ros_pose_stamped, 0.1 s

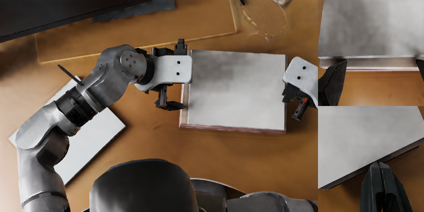R 206 -294 72, 31 36 -88, 77 -64 1, 0. L 251 -94 69, -17 -65 -74, -97 23 3, 81. Camera 77 -14 965, 16 -3 -99, -17 -99 0
right_pose: {position: {x: 0.2057, y: -0.2936, z: 0.0724}, orientation: {x: -0.875, y: -0.415, z: -0.227, w: 0.100}}
right_gripper: {position: 0.0000}
left_pose: {position: {x: 0.2511, y: -0.0940, z: 0.0690}, orientation: {x: 0.581, y: -0.728, z: 0.215, w: 0.292}}
left_gripper: {position: 0.0809}

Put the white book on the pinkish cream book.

right_pose: {position: {x: 0.1973, y: -0.3009, z: 0.0693}, orientation: {x: -0.877, y: -0.417, z: -0.215, w: 0.105}}
left_pose: {position: {x: 0.2527, y: -0.0886, z: 0.0692}, orientation: {x: 0.582, y: -0.731, z: 0.219, w: 0.282}}
left_gripper: {position: 0.0822}
